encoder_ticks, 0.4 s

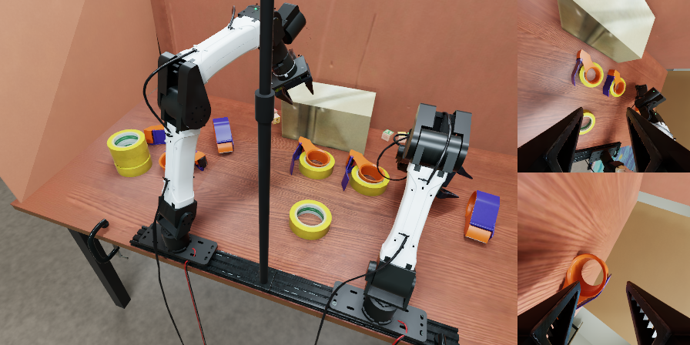R joints -3 123 70 -4 64 -60, 429 -432 84, 17 -92 -36, 45 -25 86, 59. L joints -22 106 116 -71 12 -48, 394 52 299, 38 -38 -85, 29 -82 49, 57. Camera -396 -123 733, 70 26 -67, 35 -94 0
2019,3451,2849,2003,2778,1369,59,1796,3250,3372,1243,2180,1499,57

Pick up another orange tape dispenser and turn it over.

2019,3456,2845,1997,2819,1369,60,1796,3250,3372,1243,2180,1499,57
